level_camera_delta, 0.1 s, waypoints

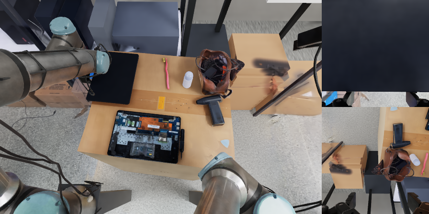R 359 324 301, 2 86 50, -100 1 2, 88. L -346 765 516, 0 100 0, -11 0 -99, 87. Camera 769, 0 91 41, 100 0 0

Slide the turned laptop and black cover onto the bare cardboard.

L512502498499501499499
